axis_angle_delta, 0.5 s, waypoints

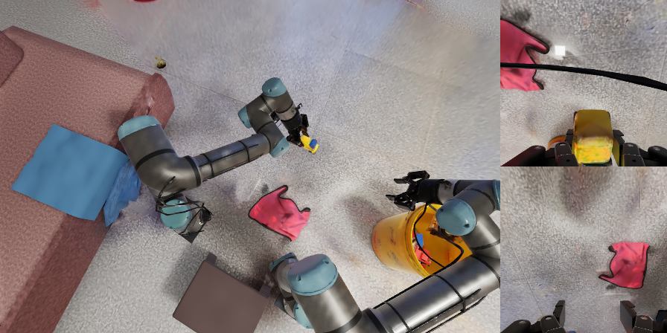R 507 -312 500, -1 43 -90, -100 -2 0, 63. L 554 49 368, 3 -58 -82, 100 5 0, 43. Camera 76 3 1386, 24 16 -96, 56 -83 0

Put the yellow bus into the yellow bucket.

right position: 2.0 12.8 2.0; rotation: 0.99 0.07 -0.12 9.7; gripper: 6.5
left position: -2.9 -14.4 9.1; rotation: 0.02 -0.05 -1.00 2.9; gripper: 0.3
